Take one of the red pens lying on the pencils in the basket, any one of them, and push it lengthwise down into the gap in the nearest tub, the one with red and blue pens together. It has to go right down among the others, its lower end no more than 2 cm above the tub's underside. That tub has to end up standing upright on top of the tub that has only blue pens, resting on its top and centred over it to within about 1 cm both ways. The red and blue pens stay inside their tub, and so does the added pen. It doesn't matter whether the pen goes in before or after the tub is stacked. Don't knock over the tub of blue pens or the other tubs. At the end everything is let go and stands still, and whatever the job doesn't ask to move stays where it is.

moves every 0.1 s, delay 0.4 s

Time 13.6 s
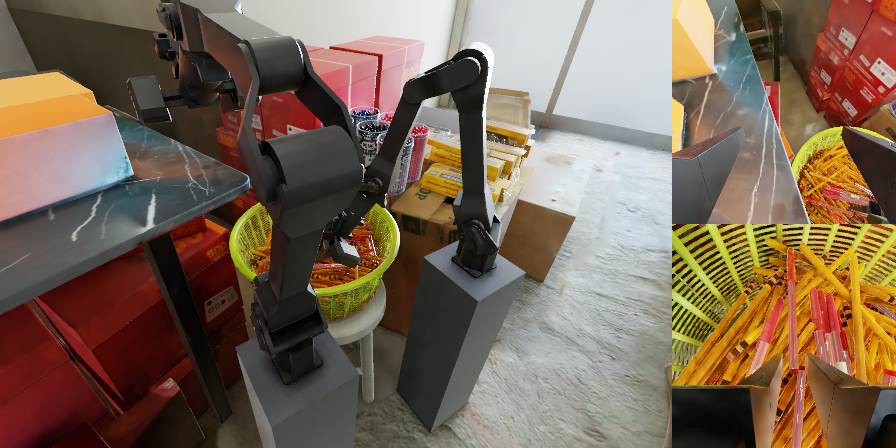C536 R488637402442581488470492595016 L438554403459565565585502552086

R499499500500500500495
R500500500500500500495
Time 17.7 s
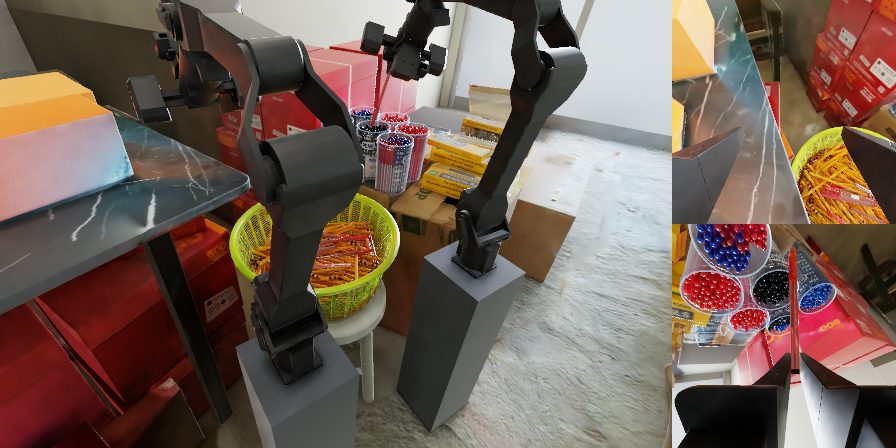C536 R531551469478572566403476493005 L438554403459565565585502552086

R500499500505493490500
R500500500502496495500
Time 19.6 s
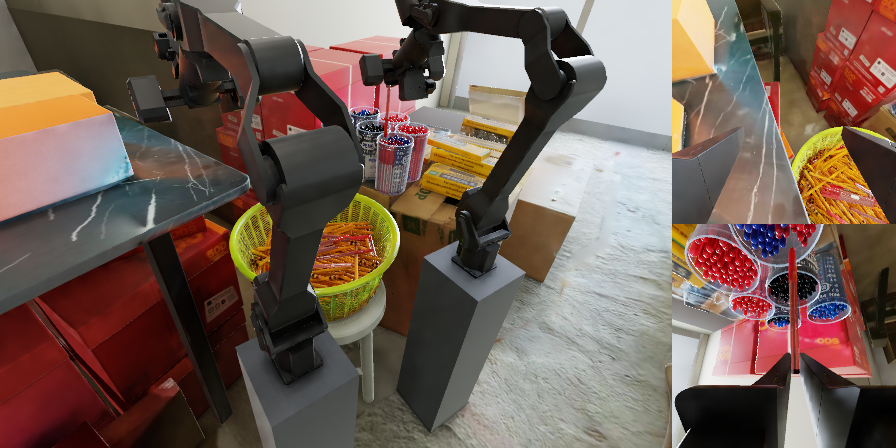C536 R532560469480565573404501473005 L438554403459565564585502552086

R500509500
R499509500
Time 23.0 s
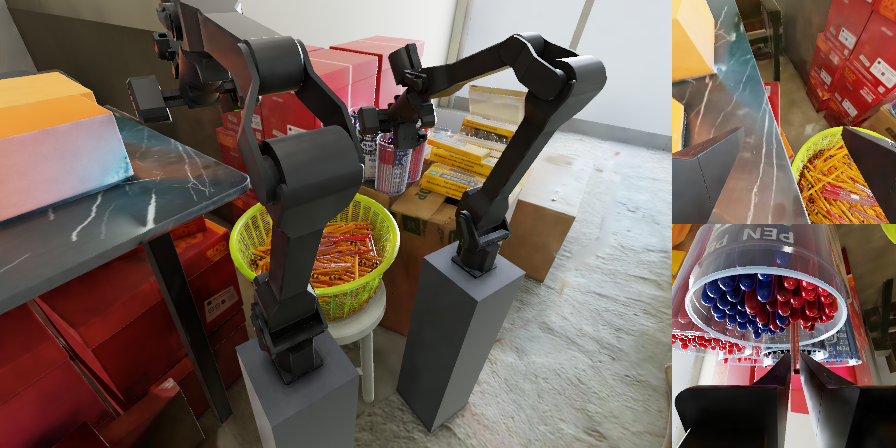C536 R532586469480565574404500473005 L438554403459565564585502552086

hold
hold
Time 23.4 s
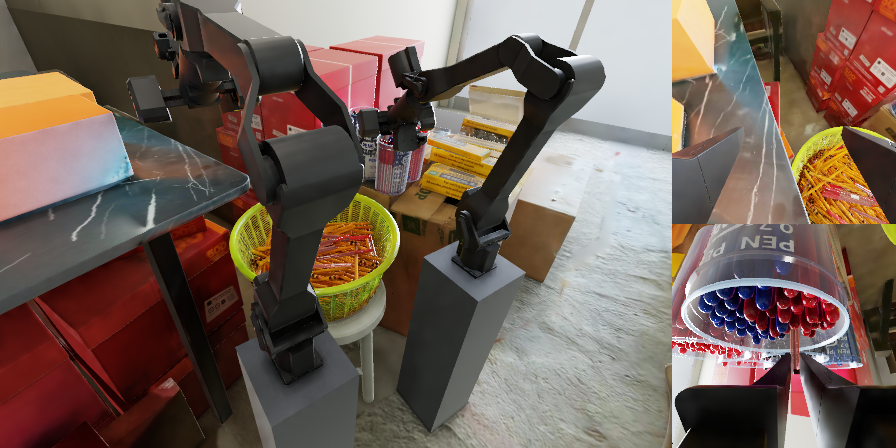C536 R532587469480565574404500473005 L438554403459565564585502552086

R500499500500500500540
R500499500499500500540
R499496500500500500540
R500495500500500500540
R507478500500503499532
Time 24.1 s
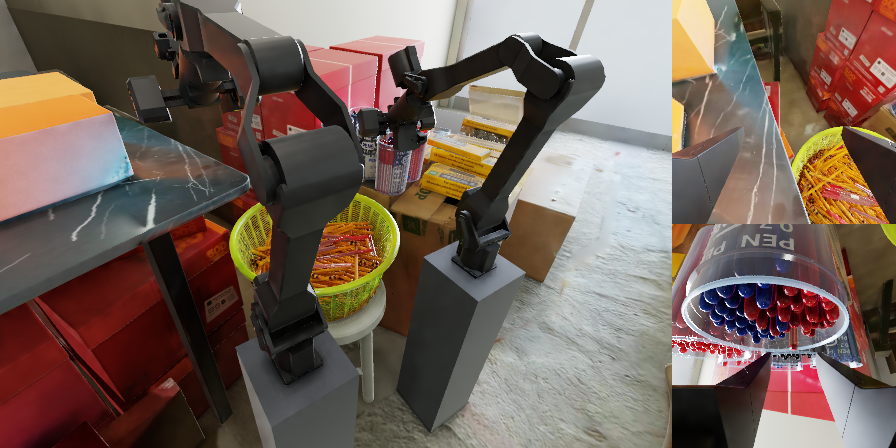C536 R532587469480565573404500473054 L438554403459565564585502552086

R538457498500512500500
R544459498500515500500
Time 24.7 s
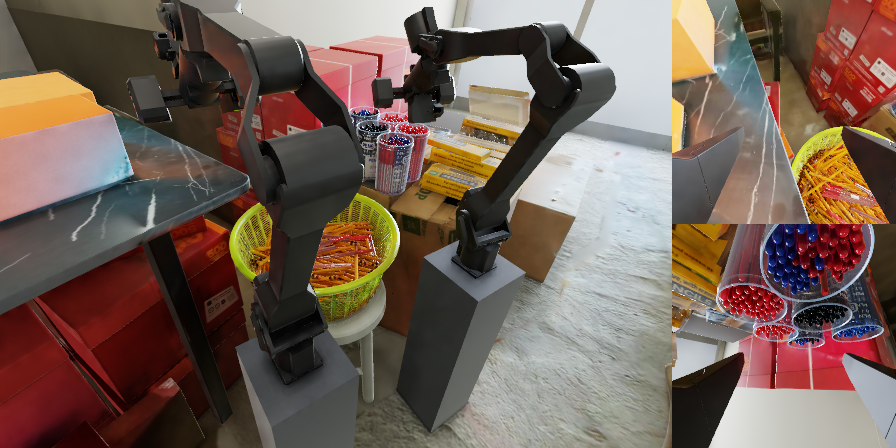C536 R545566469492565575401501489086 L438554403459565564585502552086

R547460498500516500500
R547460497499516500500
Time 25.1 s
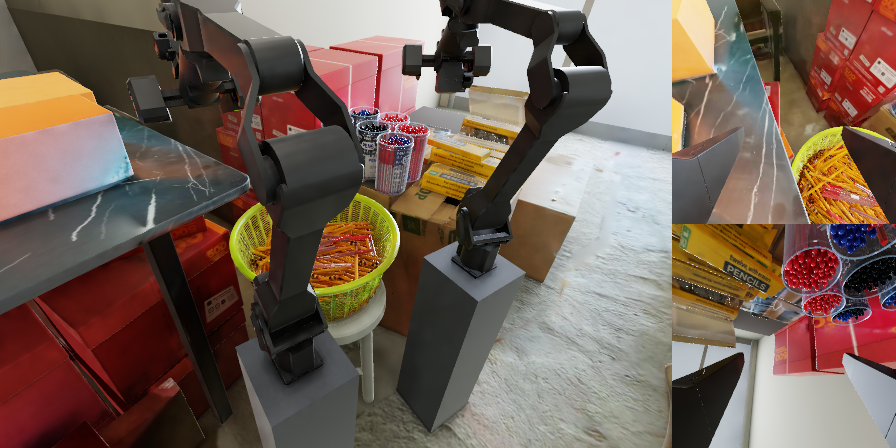C536 R565550469509565575401501511086 L438554403459565564585502552086

R508492499
hold
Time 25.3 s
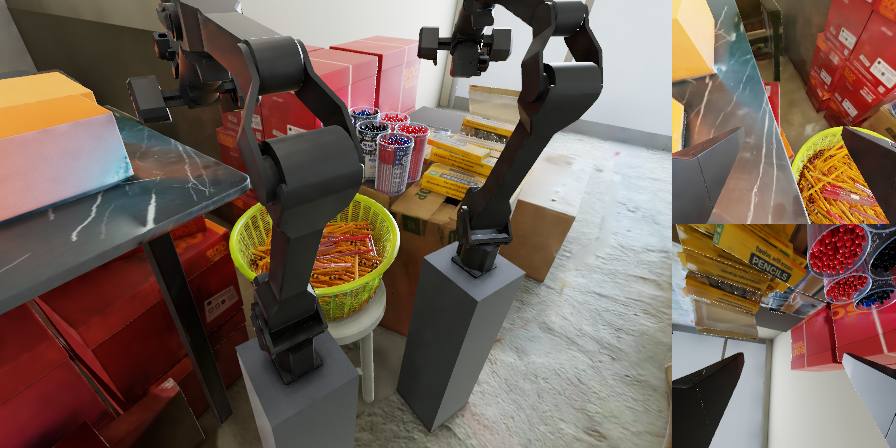C536 R574542469517565574402501522086 L438554403459565564585502552086

hold
hold
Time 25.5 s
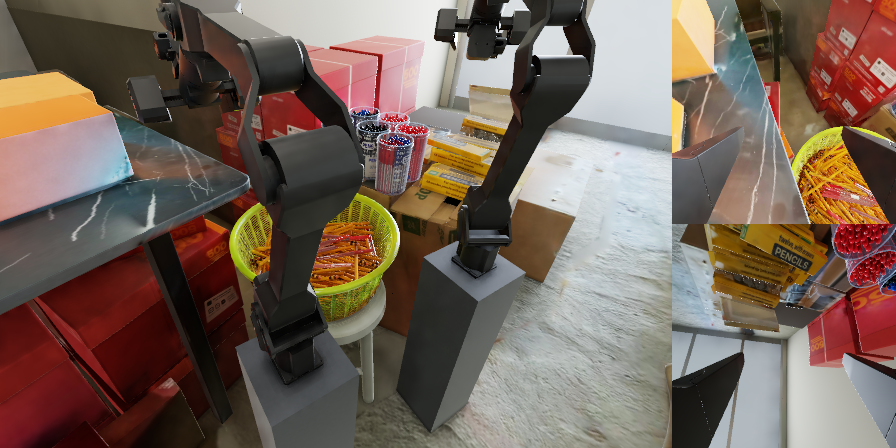C536 R581536469523565572405501530086 L438554403459565564585502552086

L502501504500501500500
L510505516501505501500
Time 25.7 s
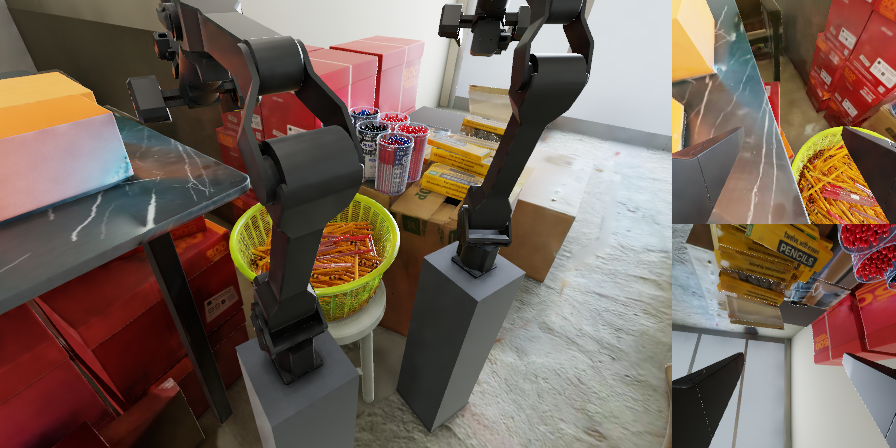C536 R581536469523566572404501530086 L438554403459565564585502552086

L521510531503511501500
L534515543504516501500
L549520551505520501500
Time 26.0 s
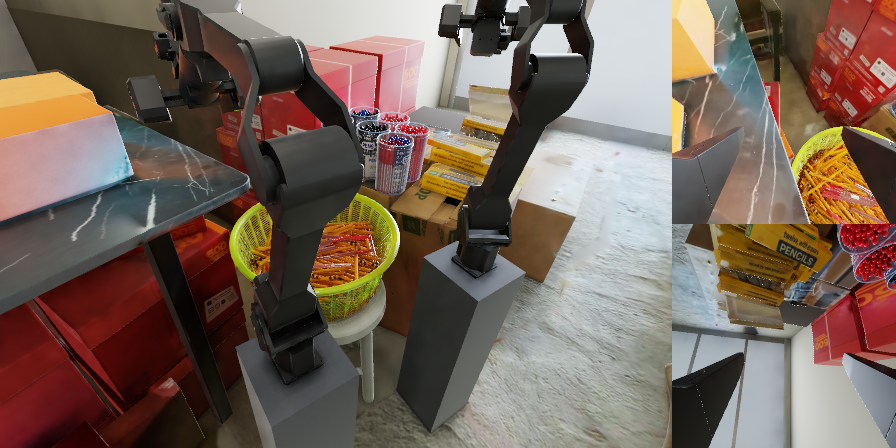C536 R581536469523565572404501530086 L438554403459565565585502552086

L564523553506523501500
L577526550506525501500
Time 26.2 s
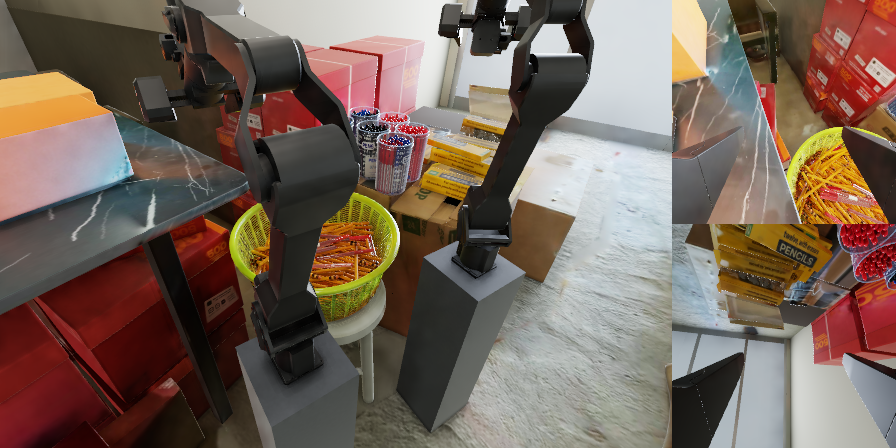C536 R581536469523565572404501530086 L442556409463563568588502547086

L587527543507526501500
L594529532507527500500
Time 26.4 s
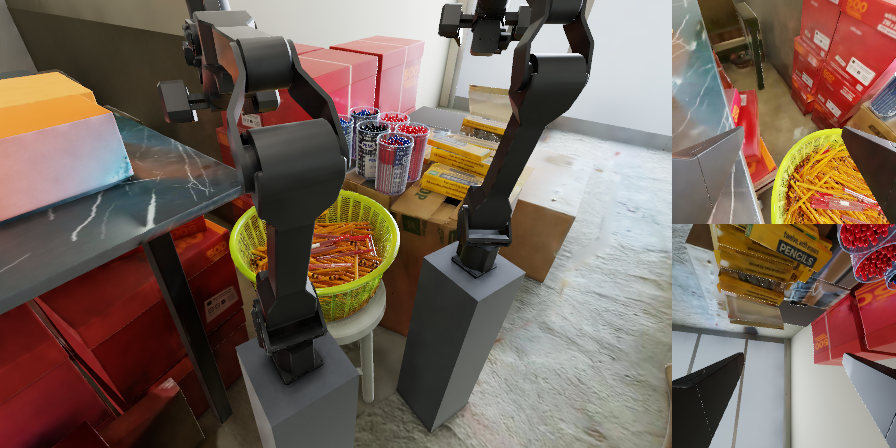C536 R581536469523565572404501530086 L454561422475560576595501531086

L597527520507526499500
L593526507506524499500
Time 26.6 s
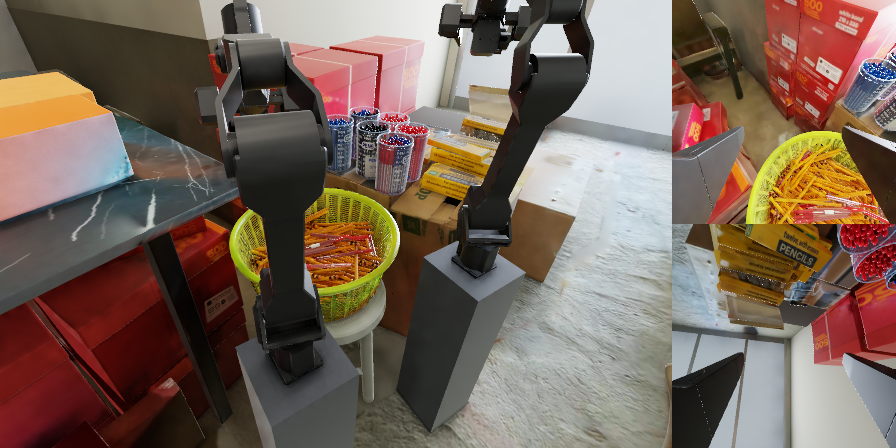C536 R581536469523565572404501530086 L466565430485557581598500518086

L584524497505522499500
L570519491505518499500
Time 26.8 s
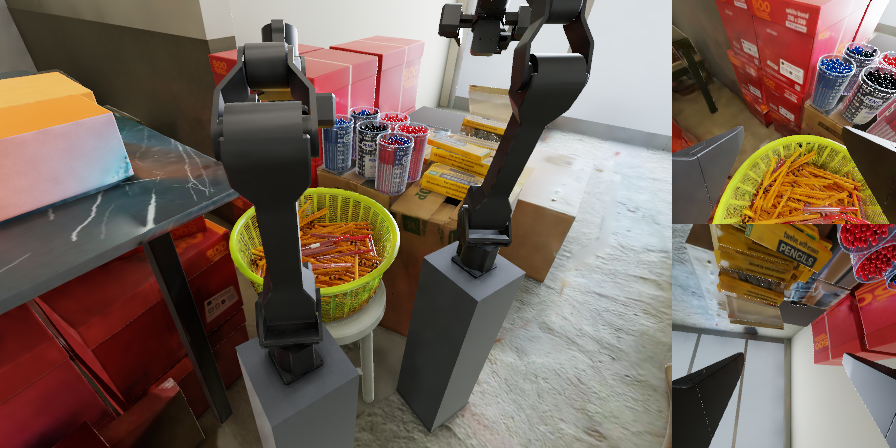C536 R581536469523565572404501530086 L485571437501553585600500499086

L552514490504514499500
L531509493502508499500
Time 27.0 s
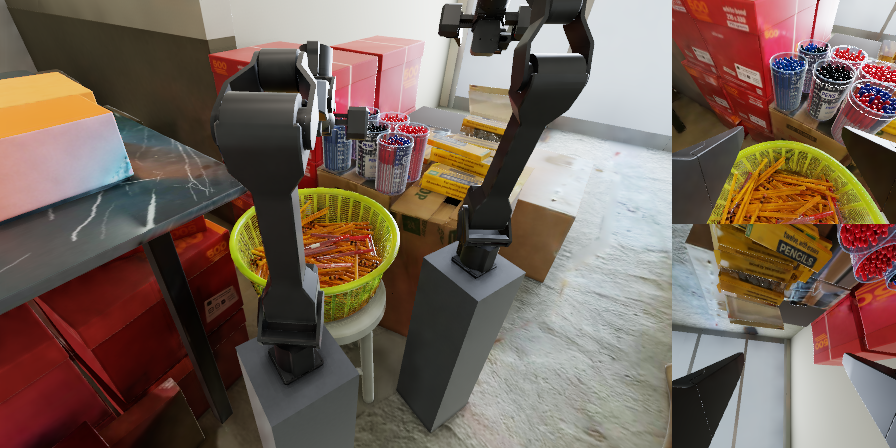C536 R581536469523565572404501530086 L504577439516549586598500481086

L512503497500503499500
L502501499
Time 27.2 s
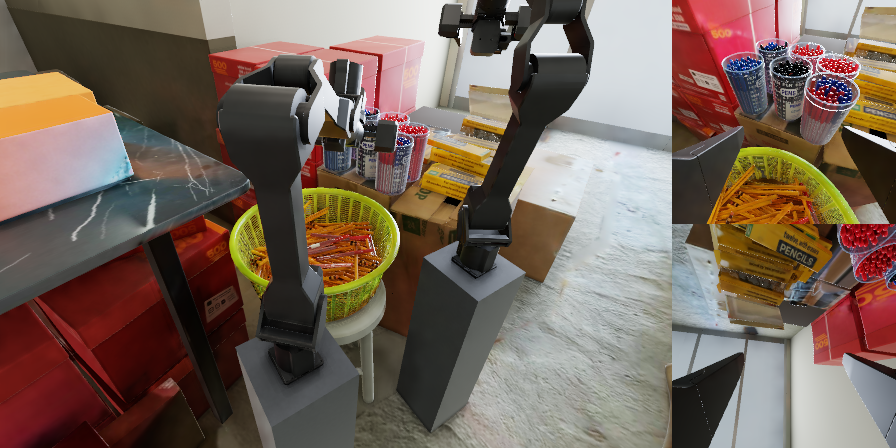C536 R581536469523566572404501530086 L519581437528546584595499469086

hold
hold
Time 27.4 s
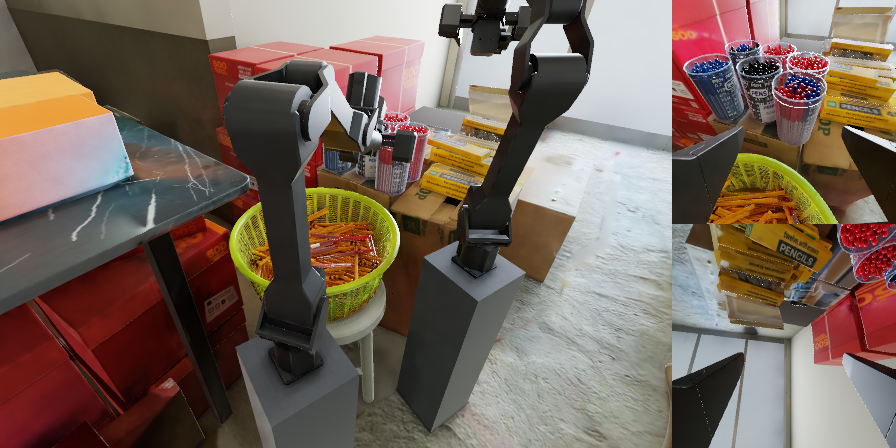C536 R581536469523566572404501530086 L526583436534544583593500462086

hold
L501501502
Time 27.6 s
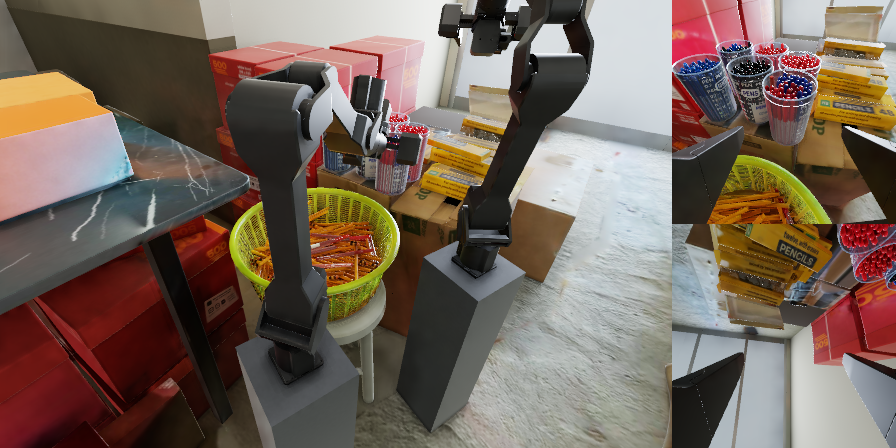C536 R581536469523566572404501530086 L526583435534544583593499462086

L502504507502500500500
L505510512503500500500
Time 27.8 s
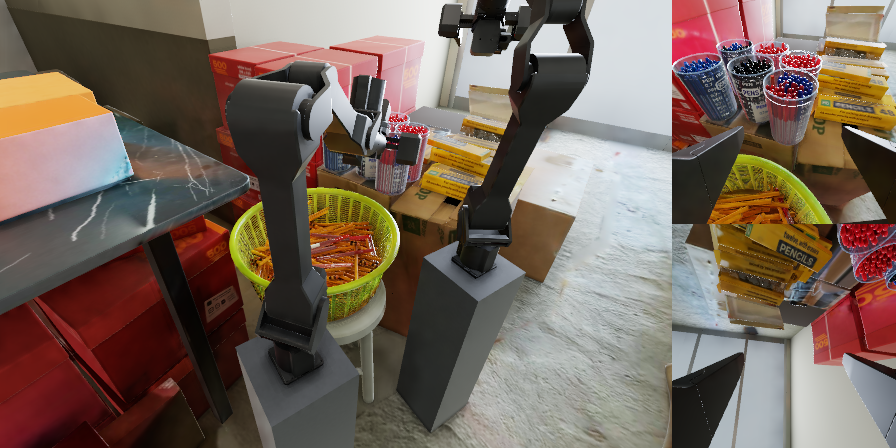C536 R581536469523566572404501530086 L526583435534544583593499462086

L507516516503501499500
L508521518504501498500
L509525520505500498500
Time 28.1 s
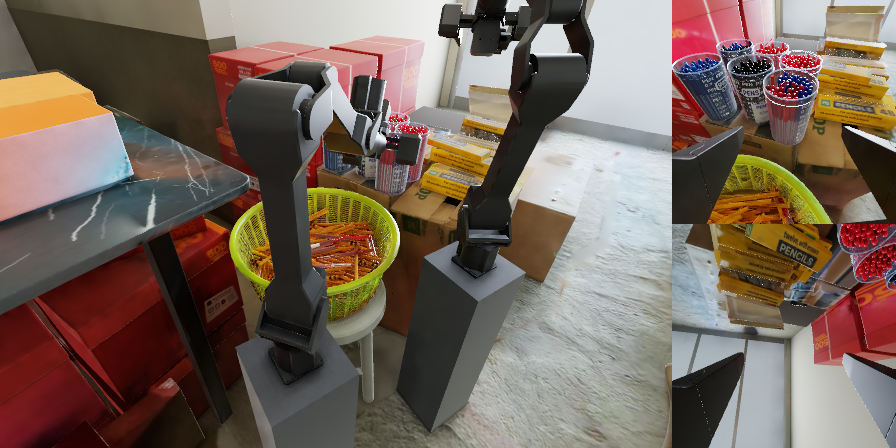C536 R581536469523566572404501530086 L527584436534544583593499462086

L509530519505500498500
L508531517505500498500
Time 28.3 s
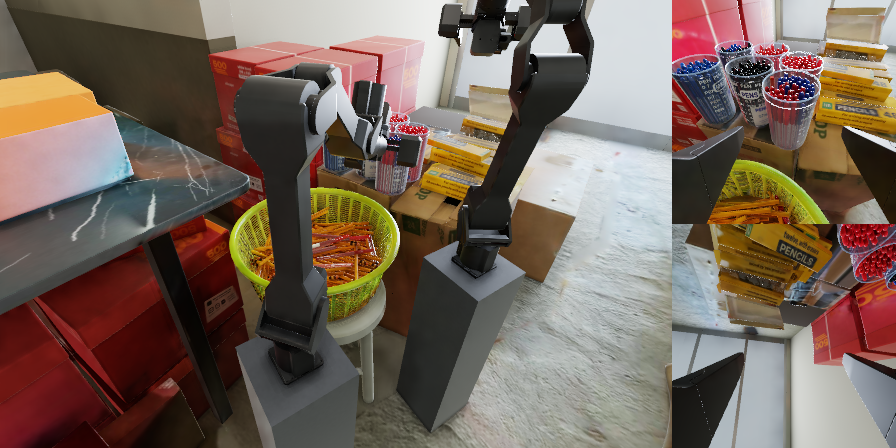C536 R581536469523566572404501530086 L528587439535542584593499462086

L507532514505500498500
L506531512506500498500
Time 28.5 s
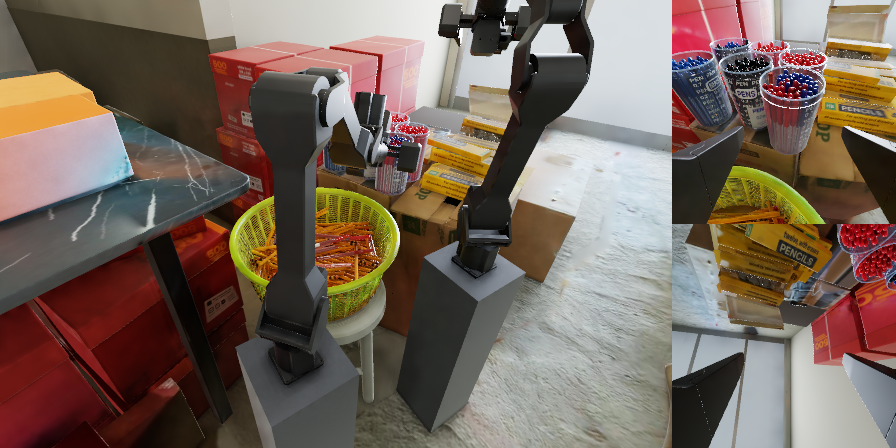C536 R581536469523566572404501530086 L529592443536538585592499462086

L505531508505500498500
L503528505504500498500
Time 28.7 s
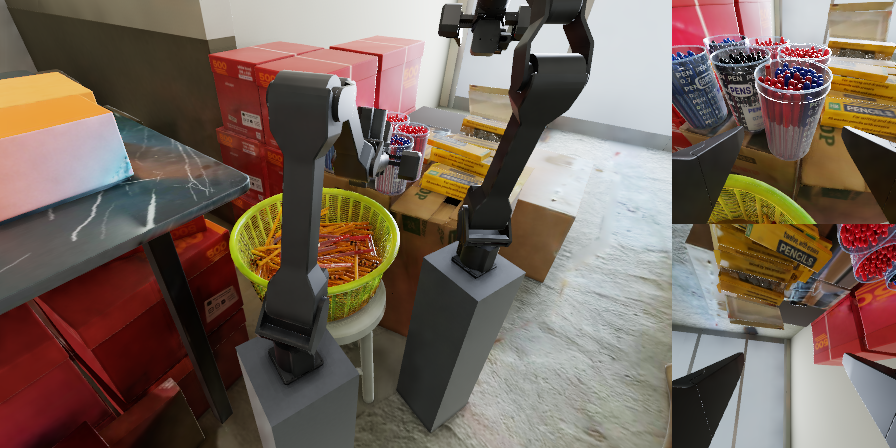C536 R581536469523566572404501530086 L531598447536535586592499462086

L502523502503500498500
L501518500502500499500
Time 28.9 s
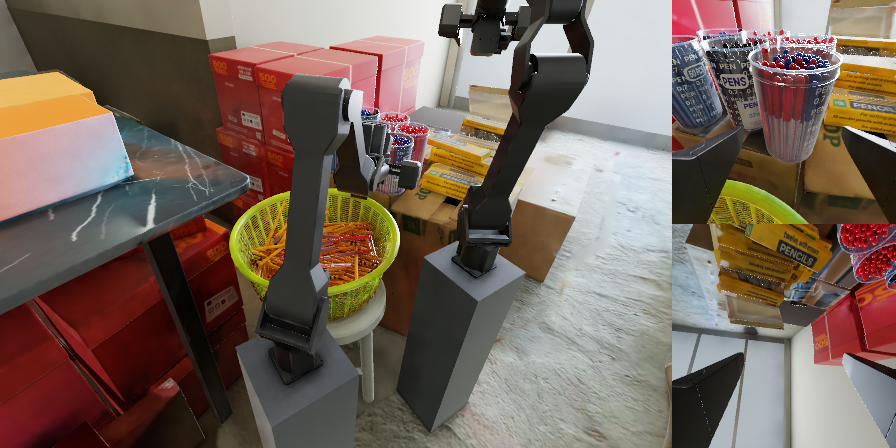C536 R581536469523566572404501530086 L532604449537531588592500461086

L500510500
L500504500
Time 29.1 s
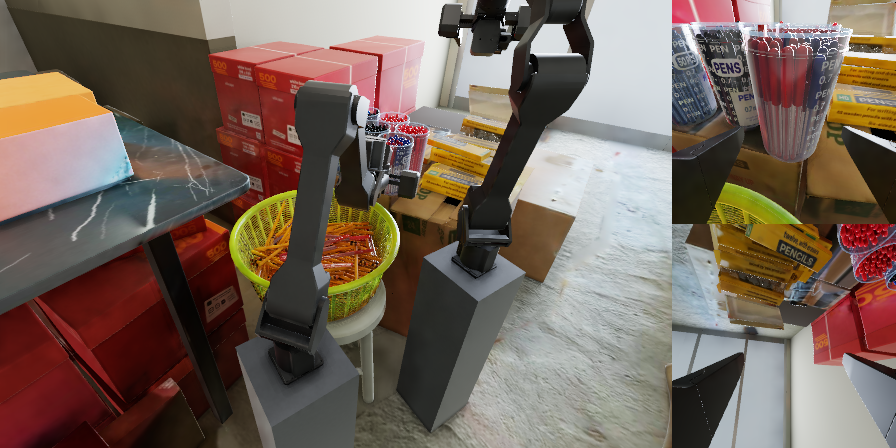C536 R581536469523566572404501530086 L533610450537528589592500462086

hold
hold
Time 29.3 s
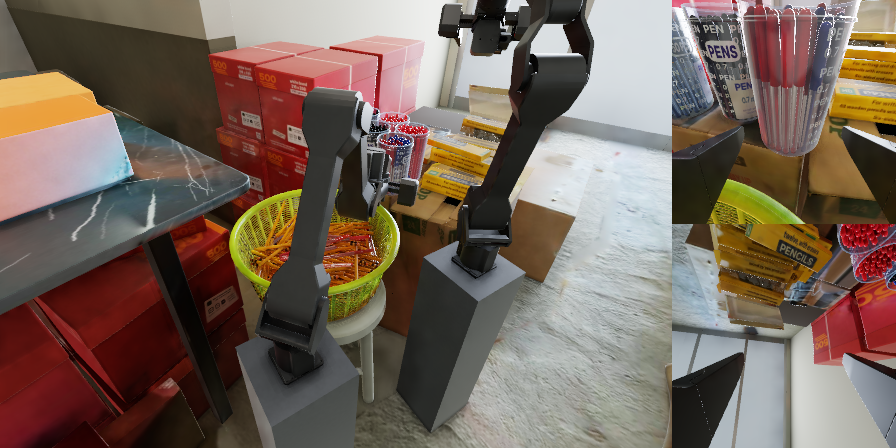C536 R581536469523566572404501530086 L533614451537525589592499462086

hold
hold
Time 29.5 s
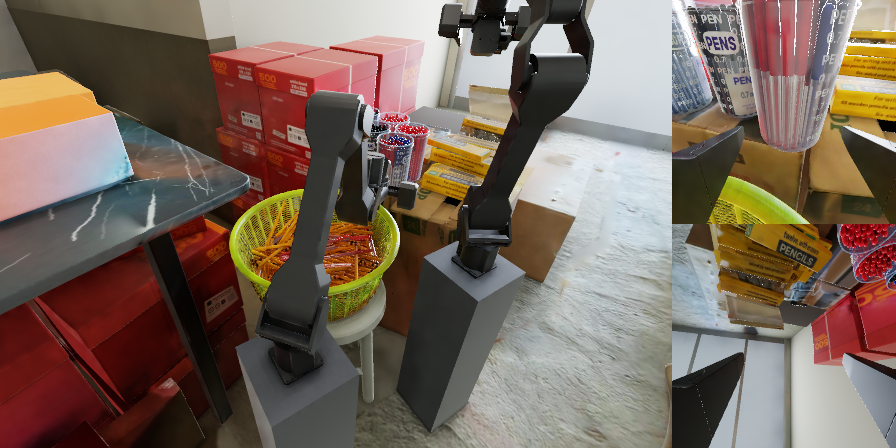C536 R581536469523566572404501530086 L533615451537525589592499462086

hold
hold
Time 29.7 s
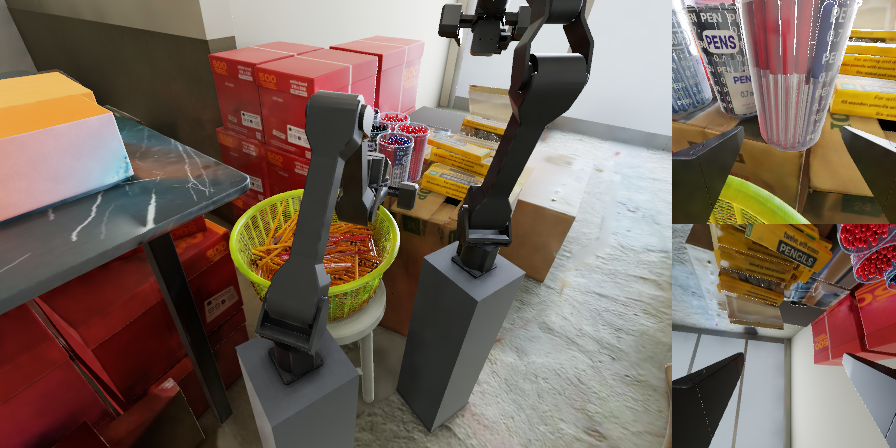C536 R581536469523566572404501530086 L533615451537525589592499462086

L504502509
L513507529
L519510544
L517509537
L508505517
L502502503
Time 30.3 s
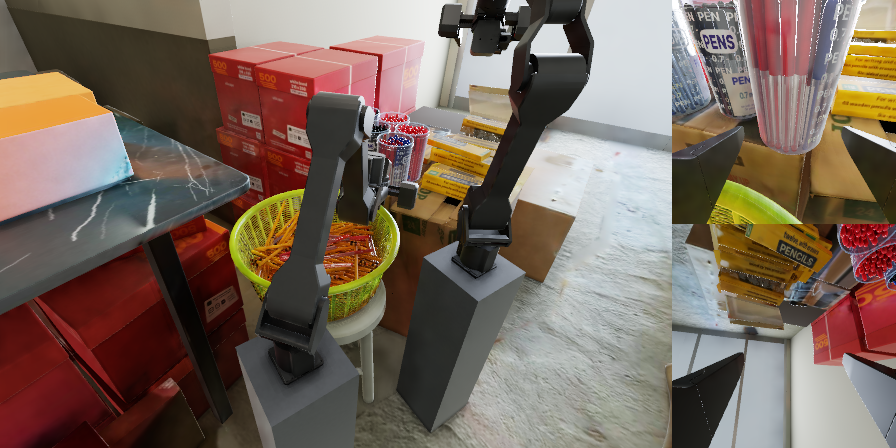C536 R581536469523566572404501530086 L535616455537525589592499462086

hold
hold
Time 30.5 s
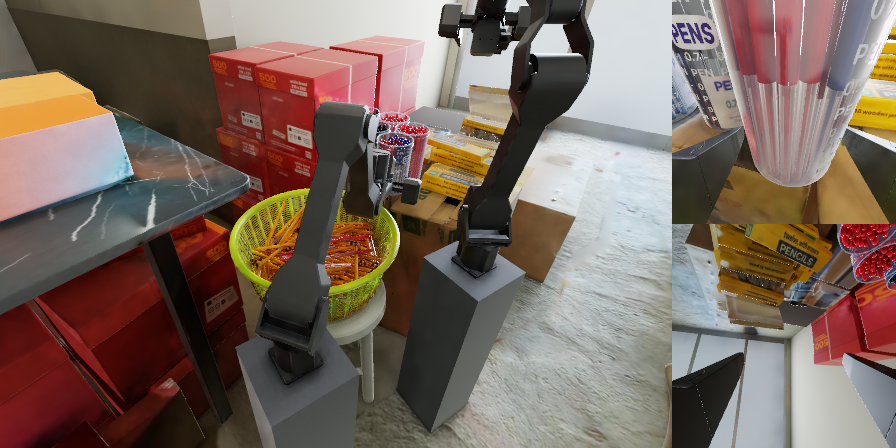C536 R581536469523566572404501530086 L539619464537526589592499461086

hold
hold
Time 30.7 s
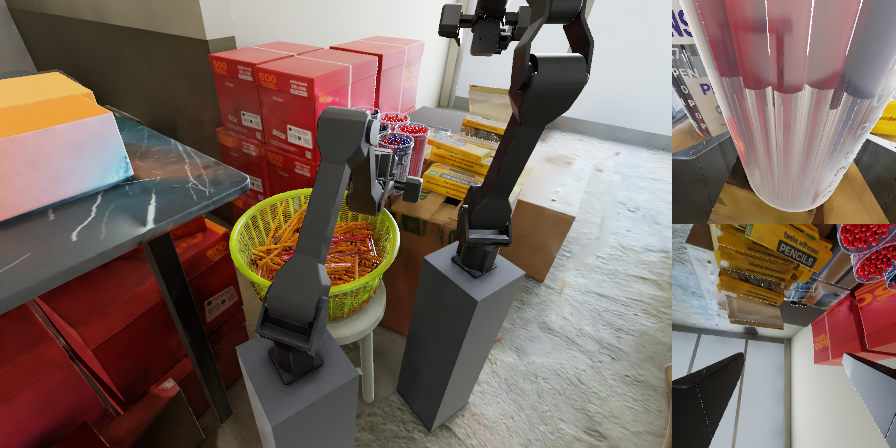C536 R581536469523566572404501530086 L539619465537526589592499461086

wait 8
L500500500501500500495
L499499501501500499495
L500500500500500500490
L500500500500500500490
L500500500500500500490
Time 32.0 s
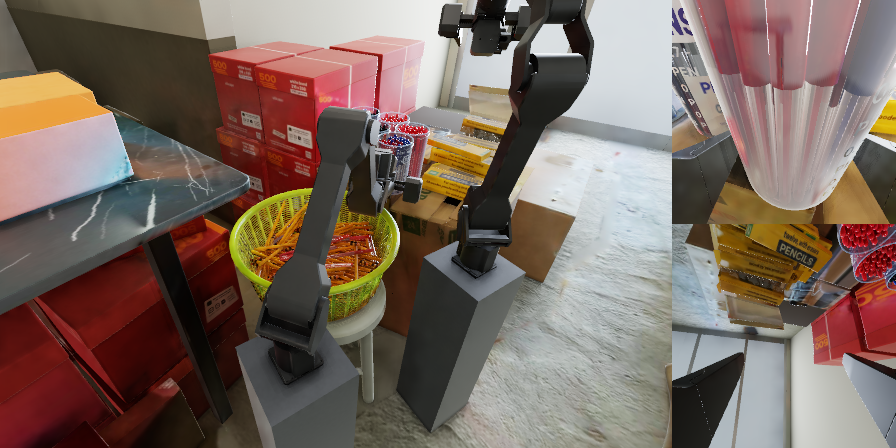C536 R581536469523566572404501530086 L539619465537525589592499462085

L500501500500500500490
L501501500500500500495
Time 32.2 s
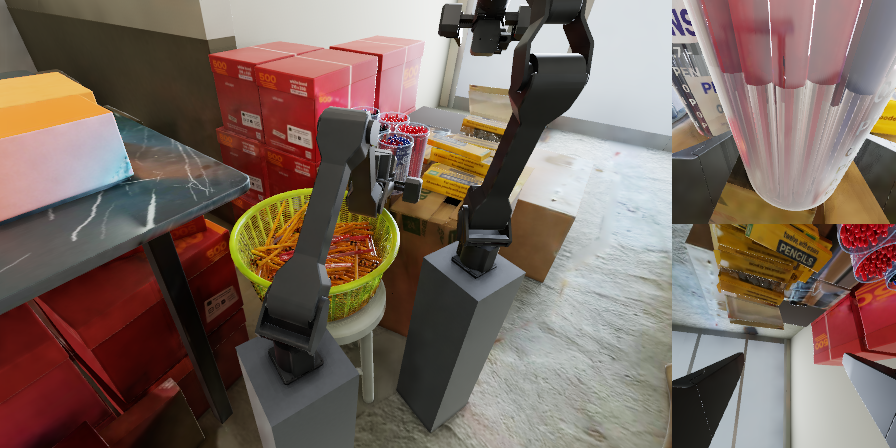C536 R581536469523566572404501530086 L539619465537525589592499462084

L501500500500500500495
L500482499500500500495
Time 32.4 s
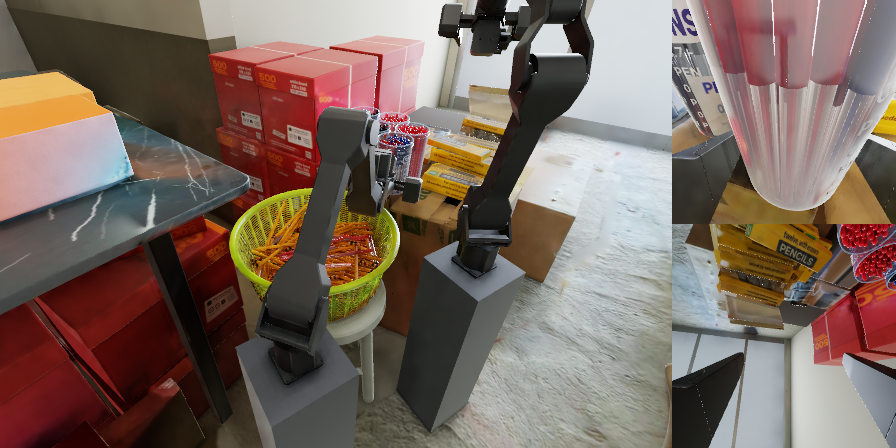C536 R581536469523566572404501530086 L539619465537525589592499462082

L499466498500500500505
L500451497
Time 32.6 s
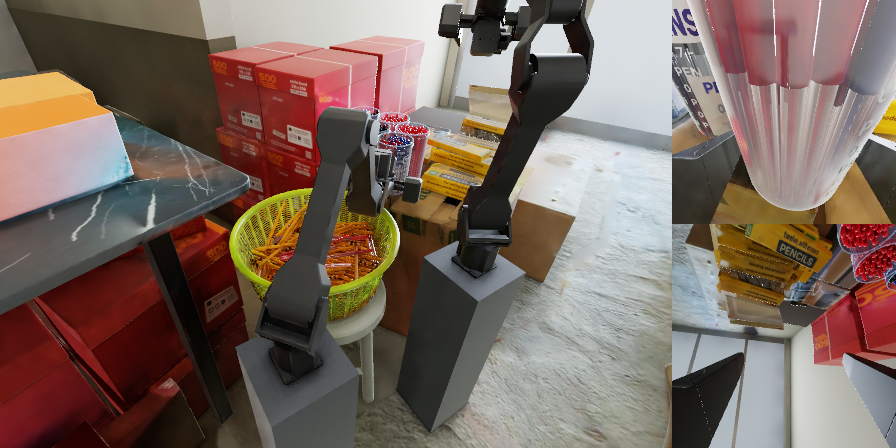C536 R581536469523566572404501530086 L539619465537525590593499462082

L499442498
L499440498
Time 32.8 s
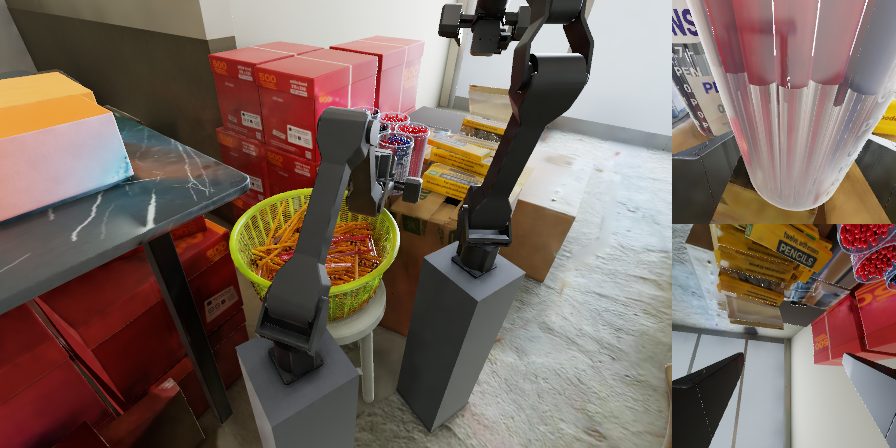C536 R581536469523566572404501530086 L539619464537527589593499462082

L499438498
L500436498
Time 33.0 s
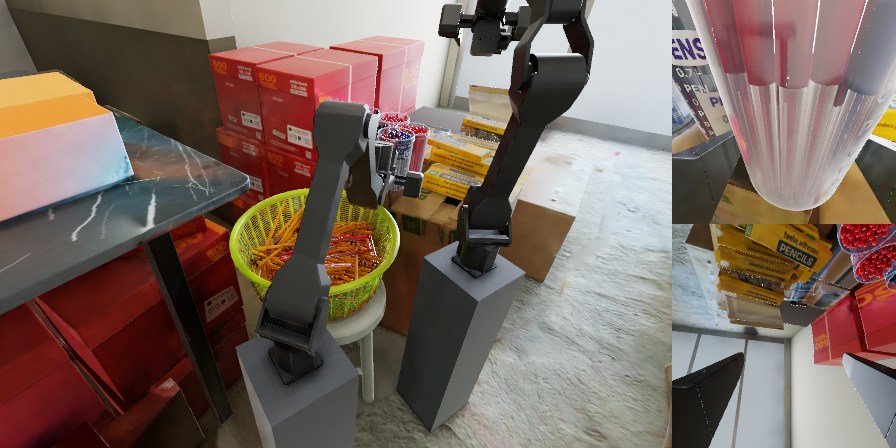C536 R581536469523566572404501530086 L539610464537527589593499462082

L499436498
L498460499
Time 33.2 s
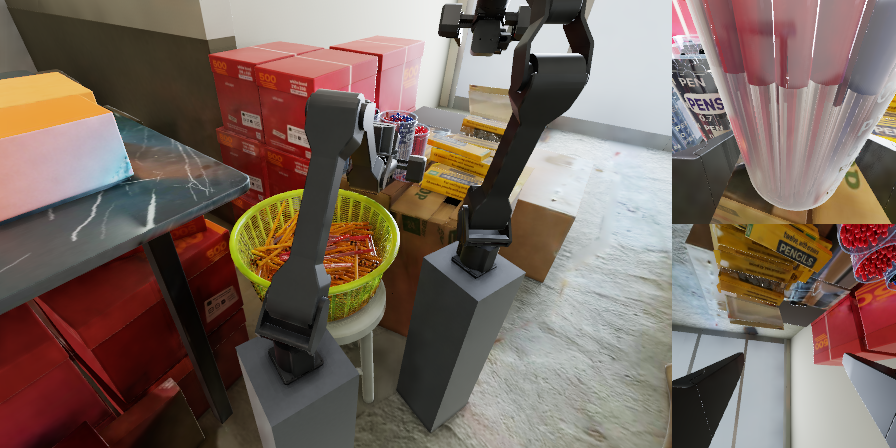C536 R581536469523566572404501530086 L539599464537527589592499462082

L499483500
L500497500
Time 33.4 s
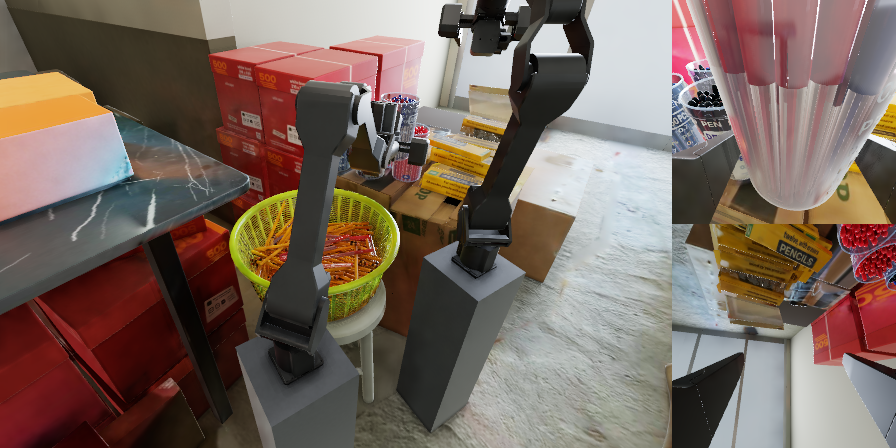C536 R581536469523566572404501530086 L539587463537527589592499462082

L499498500
L499496500
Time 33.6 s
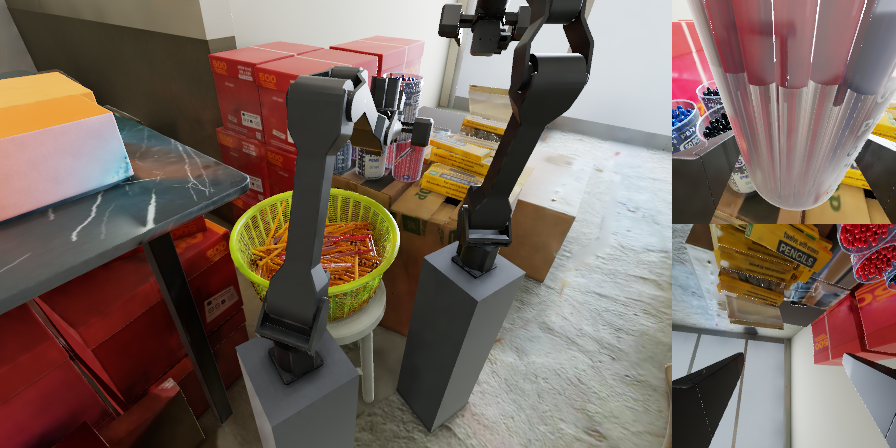C536 R581536469523566572404501530086 L539577463537526589592499462083

L499496501
L500497500
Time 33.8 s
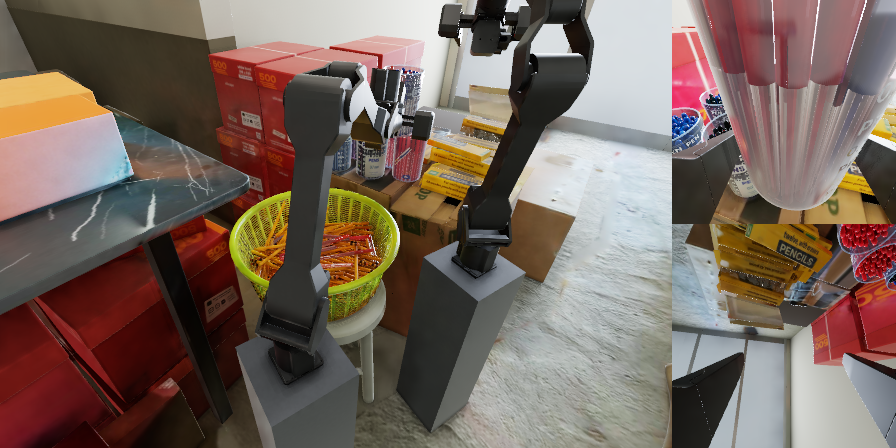C536 R581536469523566572404501530086 L539578463537527589592499462083

L500497500
hold
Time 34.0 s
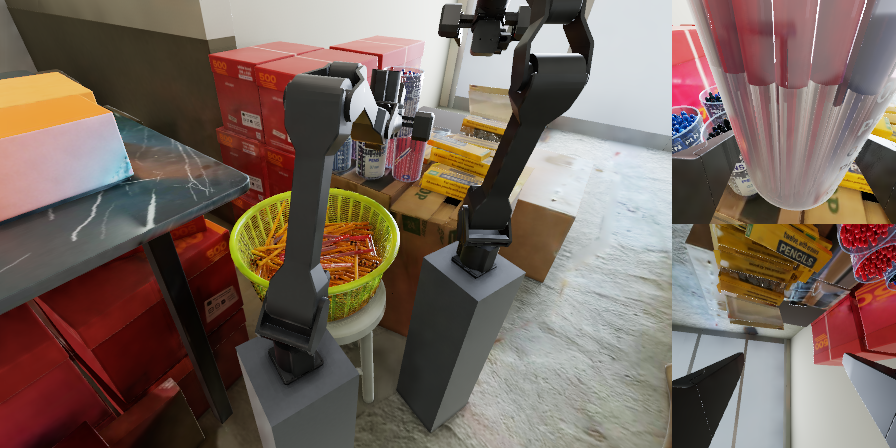C536 R581536469523566572404501530086 L539577463537527589592499462083

hold
hold
L497499505
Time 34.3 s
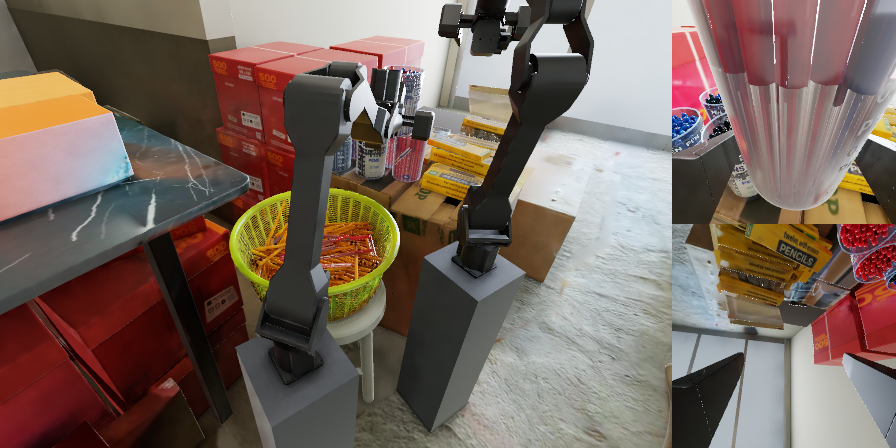C536 R581536469523566572404501530086 L539577463537526589592499462083

L488500518500497500500
L476498534500493500500
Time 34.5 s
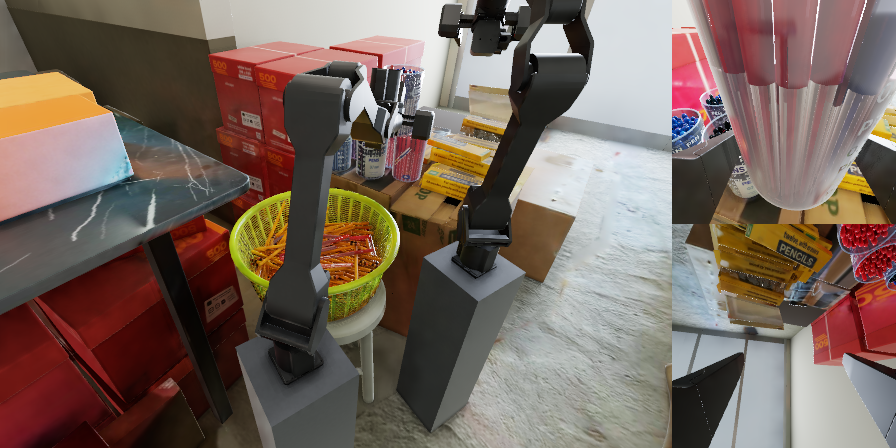C536 R581536469523566572404501530086 L539577463537526589592499462083

L464499547500490500500
L454499554500489500500
L447500554500488500500
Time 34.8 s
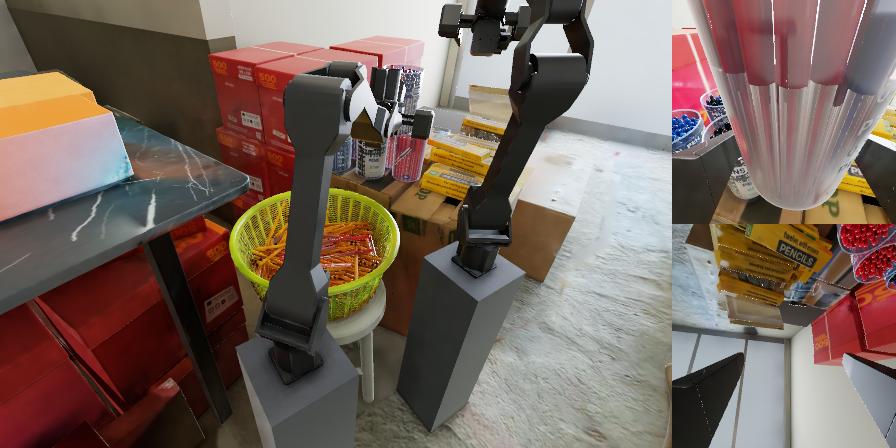C536 R581536469523566572404501530086 L538576466537525590593499462083

L444501549500488500500
L446503541500490500500
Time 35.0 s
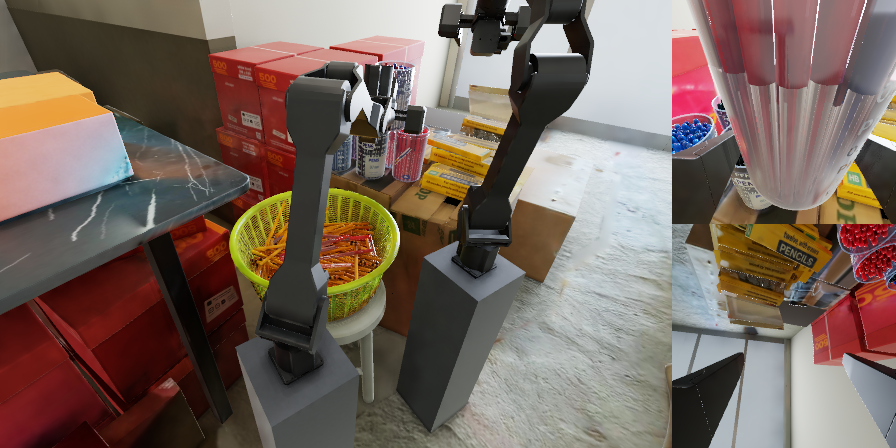C536 R581536469523566572404501530086 L531576475530526592595499469083

L455503531500492500500
L473503518500495500500
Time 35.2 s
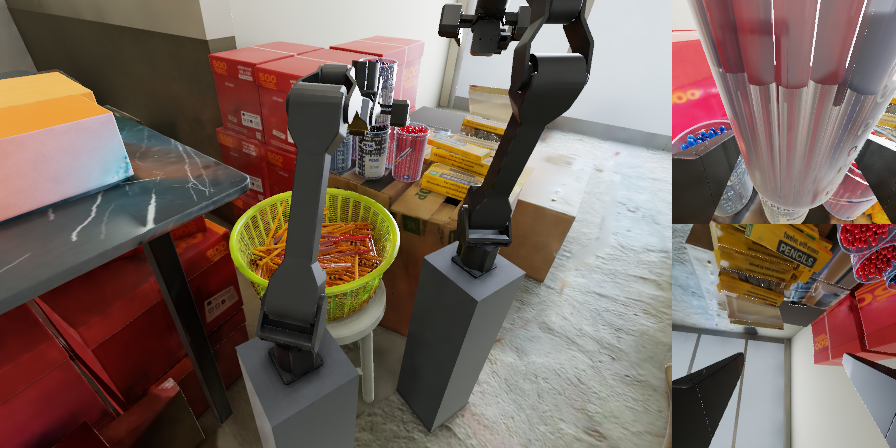C536 R581536469523566572404501530086 L520577486523526594597499477083

L490502507
hold
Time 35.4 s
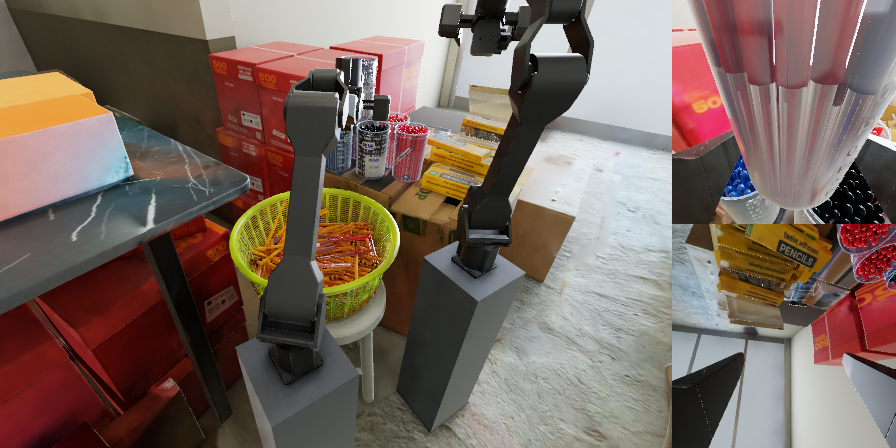C536 R581536469523566572404501530086 L509578495515526595599499485083

hold
hold
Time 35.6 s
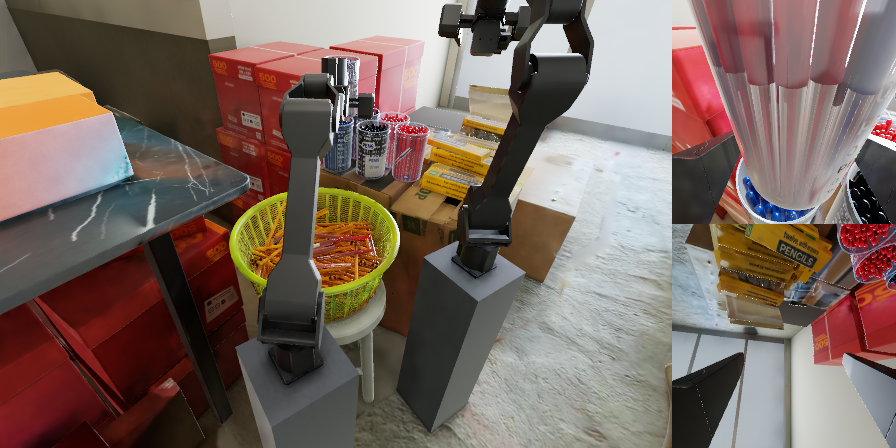C536 R581536469523566572404501530086 L502579499510526596599500489083

hold
L499501500
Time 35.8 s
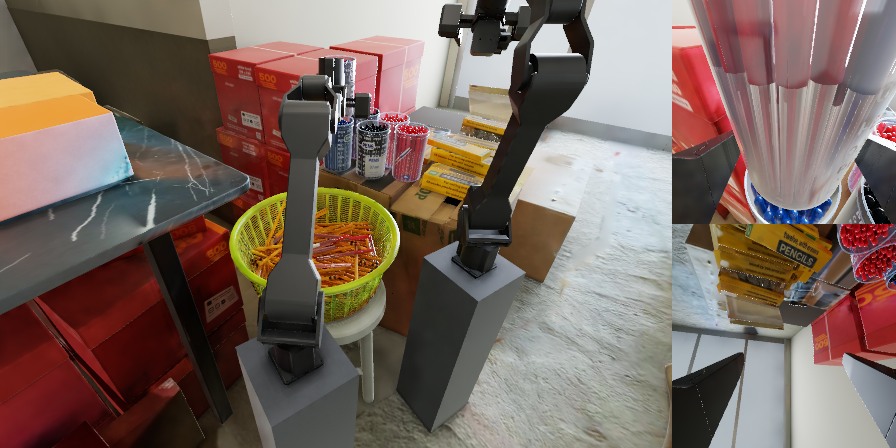C536 R581536469523566572404501530086 L502579499510526596599500489083

L499503499
L498505499
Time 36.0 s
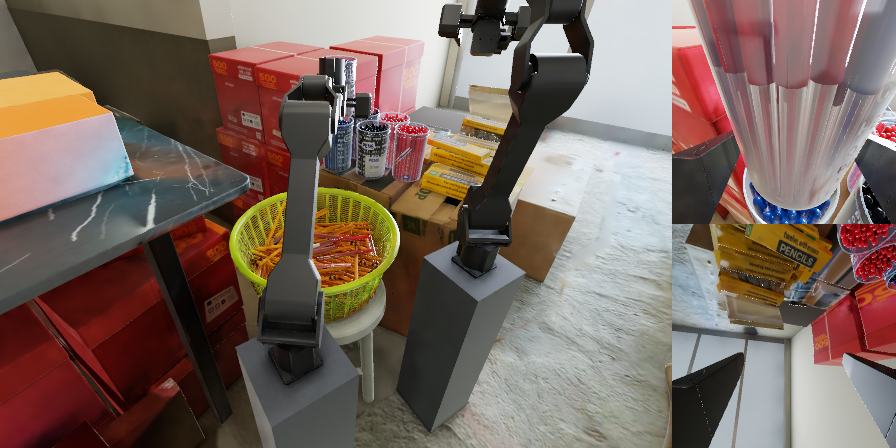C536 R581536469523566572404501530086 L502579499510526596599500489083

L498506499
L500504499
L500504499
L499503499
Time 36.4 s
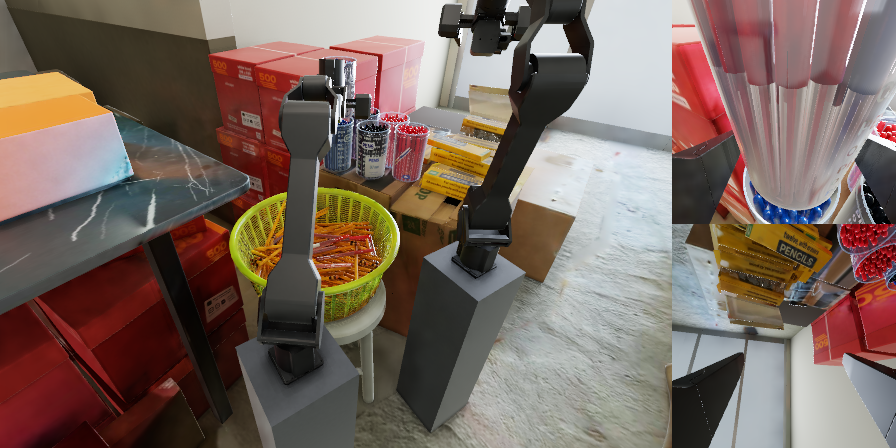C536 R581536469523566572404501530086 L502580499510526596599500489083

L499502500
L500505500
